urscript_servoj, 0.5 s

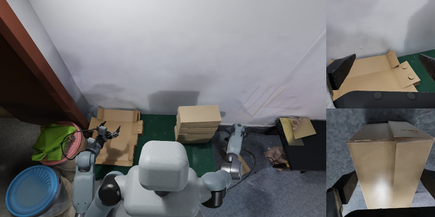R joints -30 58 26 39 -67 -40 -84, 402 -565 95, -24 -12 -96, 47 -88 -1, 91. L joints 101 -62 -72 -134 -39 33 26, 417 325 516, 92 -28 -29, -29 -96 1, 101. Camera -143 9 1606, 53 0 -85, 3 -100 2
servoj([-0.5203, 1.0124, 0.4472, 0.6753, -1.1742, -0.7042, -1.4665]) # right
rq_move(27) # right
servoj([1.7568, -1.0780, -1.2581, -2.3358, -0.6851, 0.5846, 0.4540]) # left
rq_move(0) # left

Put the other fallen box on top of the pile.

servoj([-0.5199, 1.0260, 0.4817, 0.6735, -1.2002, -0.6963, -1.4723]) # right
rq_move(38) # right
